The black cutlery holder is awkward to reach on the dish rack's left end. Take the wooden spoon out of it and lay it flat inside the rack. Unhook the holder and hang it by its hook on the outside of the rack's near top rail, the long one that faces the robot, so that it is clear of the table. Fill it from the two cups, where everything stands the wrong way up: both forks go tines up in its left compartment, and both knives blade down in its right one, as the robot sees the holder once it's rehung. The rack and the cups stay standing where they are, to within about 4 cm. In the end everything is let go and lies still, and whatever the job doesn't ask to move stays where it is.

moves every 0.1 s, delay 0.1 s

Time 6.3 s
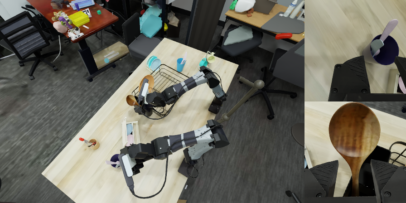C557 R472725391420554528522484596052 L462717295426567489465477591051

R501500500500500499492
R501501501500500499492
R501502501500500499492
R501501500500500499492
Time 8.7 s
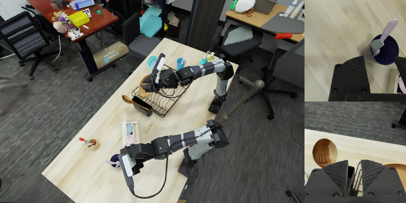C557 R482687402414540532532494594020 L462717295426567489465477591051

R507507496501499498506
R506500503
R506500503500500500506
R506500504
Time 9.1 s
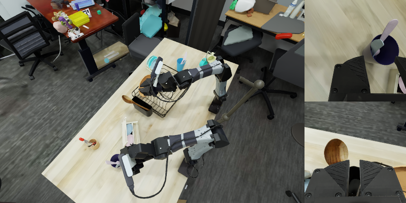C557 R481688397413540529529494595015 L462717295426567489465477591051

R506500503500500500506
R505496503
R504491502500500502506
R503489502
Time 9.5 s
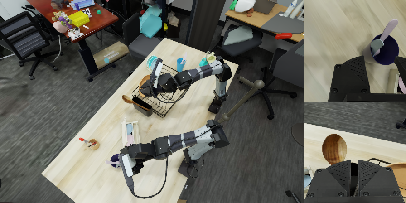C557 R482690398414541530529493595010 L462717295426567489465477591051

R501493501500500502506
hold
R498503500500501500506
R499504500
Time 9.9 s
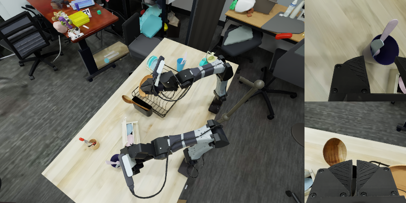C557 R483687398413539529529494595005 L462717295426567489465477591051

R499503500500501499506
R499503500
R499503500500501499506
R499503500
